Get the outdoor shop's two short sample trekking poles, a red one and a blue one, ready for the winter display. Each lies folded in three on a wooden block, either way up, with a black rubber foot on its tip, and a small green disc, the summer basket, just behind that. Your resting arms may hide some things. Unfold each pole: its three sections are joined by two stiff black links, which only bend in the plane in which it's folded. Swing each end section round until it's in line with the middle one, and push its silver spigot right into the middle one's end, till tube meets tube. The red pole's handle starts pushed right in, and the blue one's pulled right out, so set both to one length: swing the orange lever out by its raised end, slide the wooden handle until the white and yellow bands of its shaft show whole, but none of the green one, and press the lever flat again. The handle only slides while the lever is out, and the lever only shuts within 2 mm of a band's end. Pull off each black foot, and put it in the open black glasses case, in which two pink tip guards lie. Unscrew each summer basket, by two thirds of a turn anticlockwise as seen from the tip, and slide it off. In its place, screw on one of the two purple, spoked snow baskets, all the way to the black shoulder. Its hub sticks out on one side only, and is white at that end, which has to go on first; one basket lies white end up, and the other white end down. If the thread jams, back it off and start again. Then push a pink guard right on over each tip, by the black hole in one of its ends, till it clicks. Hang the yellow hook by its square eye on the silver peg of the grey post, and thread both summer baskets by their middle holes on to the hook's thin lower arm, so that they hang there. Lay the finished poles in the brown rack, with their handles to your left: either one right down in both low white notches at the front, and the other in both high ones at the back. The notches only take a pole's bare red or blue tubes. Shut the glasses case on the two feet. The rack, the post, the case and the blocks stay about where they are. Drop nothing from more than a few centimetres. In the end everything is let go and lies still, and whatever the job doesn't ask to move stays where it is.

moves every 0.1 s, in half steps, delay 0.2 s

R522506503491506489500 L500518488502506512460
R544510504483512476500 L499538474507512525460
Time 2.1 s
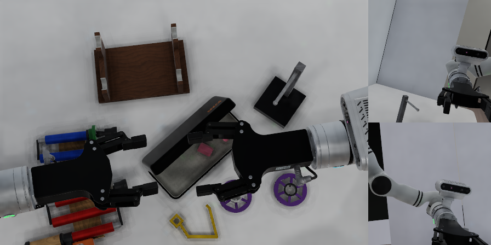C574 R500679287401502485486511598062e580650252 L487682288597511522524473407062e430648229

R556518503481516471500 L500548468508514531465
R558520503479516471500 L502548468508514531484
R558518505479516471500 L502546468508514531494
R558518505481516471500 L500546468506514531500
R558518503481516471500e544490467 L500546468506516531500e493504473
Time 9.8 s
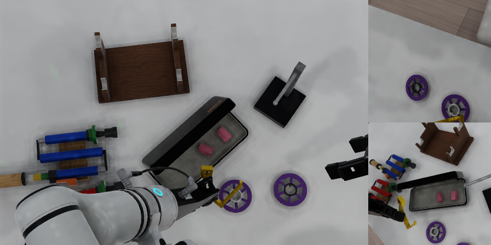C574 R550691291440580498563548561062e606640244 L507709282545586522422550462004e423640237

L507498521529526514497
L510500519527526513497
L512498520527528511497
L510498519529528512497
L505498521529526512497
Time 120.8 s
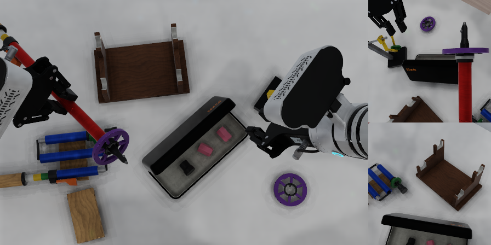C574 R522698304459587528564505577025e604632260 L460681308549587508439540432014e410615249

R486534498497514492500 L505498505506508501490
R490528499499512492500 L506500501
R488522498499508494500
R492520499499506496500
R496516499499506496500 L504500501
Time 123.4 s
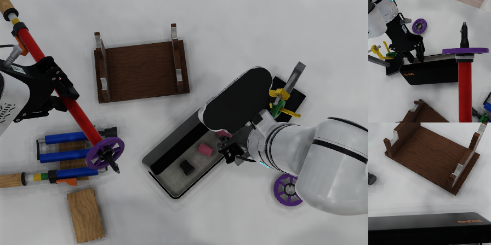C574 R516722307476593530578500563025e584644261 L460681309549587509434543439014e411615250

R489512505
R492506503
R492506503
R491508505
R491510505
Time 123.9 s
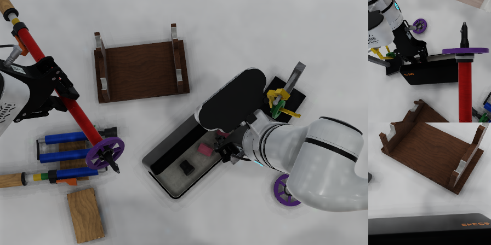C574 R515725308476593530578500563025e582645261 L460681309549587509434543439014e411615250

R491510505
R492506503
R494500501502498502474
R496500499502498502475
R498500500500500500486
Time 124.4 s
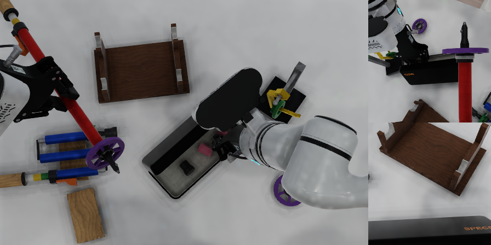C574 R514727309476592530577500563015e581645261 L460681309549587509434543439014e411615250

R498500500500500500486
R498500500500500500486
hold
hold
hold
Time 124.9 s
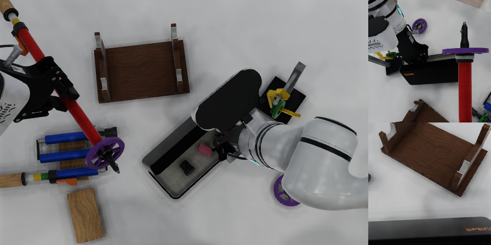C574 R514727309475592530577500564014e582645261 L460681309549587509434543439014e411615250

hold
R510458485
R522418472
R520402466493502505490
R515406462487504508490
R491418459480504516490
R475430459475506521490e501494506
R469438458471506523490e496500501
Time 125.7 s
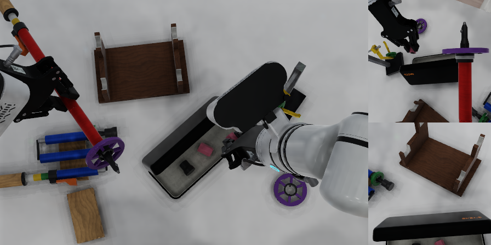C574 R515707301470592524578509562014e588642263 L460681309549587509434543439014e411615250

R463444455471506523490
R461446457471506523490
R461444459471506525490
R463444459471506525490
R463446459473506523490
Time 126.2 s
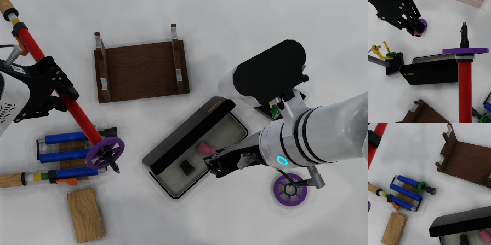C574 R506692290452588504577539551014e587641264 L460681309549587509434543439014e411615250

R463446459473506523490
R463444459471506525490
R465444459471506525490
R465446457471506525490
R460450463471506525490
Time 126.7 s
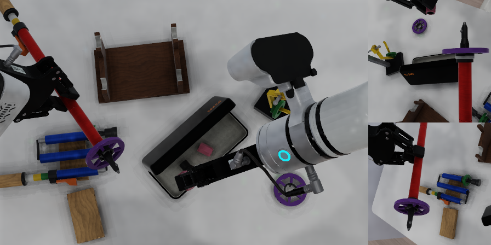C574 R497677281434574487568566533014e586642263 L460681309549587509434543439014e411615250

R457454470471506525490
R461476491480506518490
R469498508487504510490
R474508513491502507490
R479504509493500507490
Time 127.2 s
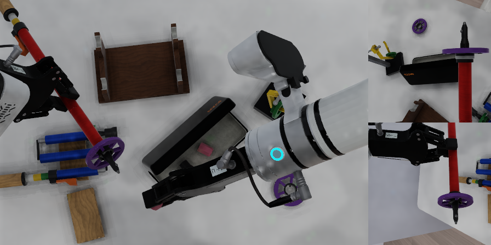C574 R487668275421557477556582513014e583645260 L460681309549587509434543439014e411615250

R481500506495500505490
R485500506498500504490
R487500506498500504490
R487502506496500503490
R487500506497500506490
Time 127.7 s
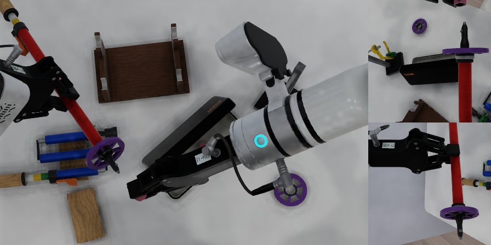C574 R483670278419552475552585508014e580646260 L460681309549587509434543439014e411615250

R487498504e503494506
R494498503e507494507
hold
hold
hold
